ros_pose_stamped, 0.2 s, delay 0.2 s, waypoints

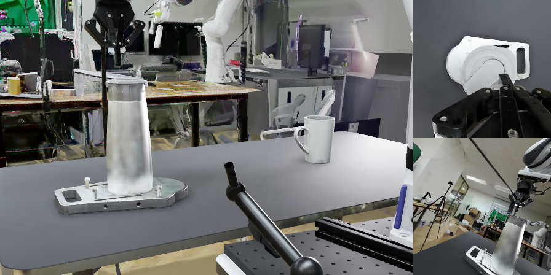R 467 417 297, -23 0 -97, 2 100 0, 0. Camera -591 623 338, 92 -35 -19, -36 -93 0
pose: {position: {x: 0.4671, y: 0.4175, z: 0.2966}, orientation: {x: -0.012, y: -0.993, z: -0.001, w: 0.115}}
gripper: {position: 0.0001}

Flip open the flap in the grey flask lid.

pose: {position: {x: 0.4586, y: 0.4165, z: 0.2897}, orientation: {x: -0.011, y: -0.993, z: 0.001, w: 0.114}}
gripper: {position: 0.0000}
